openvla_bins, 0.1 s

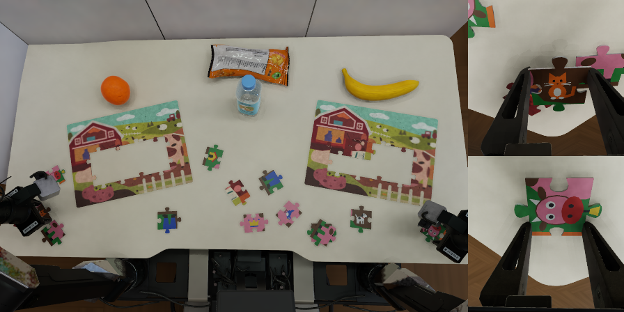R 497 188 790, 6 18 98, 61 -79 11, 44. L -476 140 822, 6 20 98, 61 77 -19, 49. Camera 849, -5 -19 -98

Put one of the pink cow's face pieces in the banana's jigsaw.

128 128 128 128 128 128 99 138 128 128 128 128 127 113
